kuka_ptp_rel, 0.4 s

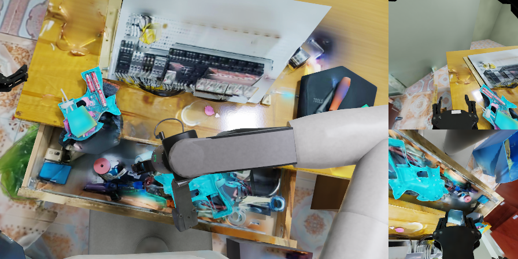R joints 82 33 -108 -122 -30 -12 61, 259 9 168, 10 26 -96, -32 92 21, 42. L joints 8 20 -20 -117 1 53 -42, 469 317 239, 79 -24 -57, -30 -95 -1, 70. Camera 153 0 966, 23 -12 -97, -3 -99 12

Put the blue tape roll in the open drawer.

R: PTP_REL {A1 -9.87, A2 -13.34, A3 -4.35, A4 18.36, A5 -8.07, A6 1.76, A7 -6.97}
R: GRIP(35.7)
